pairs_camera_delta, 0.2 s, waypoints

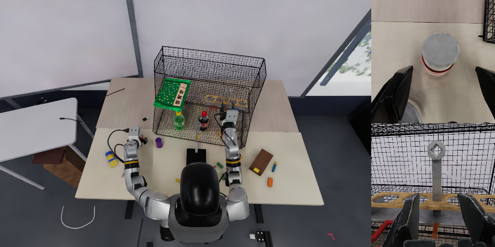R 201 -90 981, 4 -89 45, 100 4 -1, 42. L -249 84 1115, 5 -19 98, 100 1 -5, 67. Camera 1027, -1 -55 -83

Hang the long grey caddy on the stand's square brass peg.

R: position x=-1 y=-25 z=+5 rotation rx=+3.8 ry=+4.5 rz=+5.2 | L: position x=-6 y=-3 z=+0 rotation rx=+0.0 ry=-1.5 rz=-0.2 grip=-1
